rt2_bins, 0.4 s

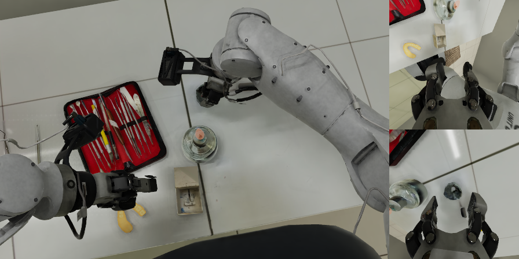R 527 -88 50, 9 24 -97, 93 -36 0, 75. L 310 77 216, 0 -67 -74, 0 -74 67, 41. Camera 184 10 967, 27 -5 -96, -20 -98 0

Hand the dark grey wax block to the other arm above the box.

0 128 128 115 128 127 126 99 128 128 128 128 128 128 168
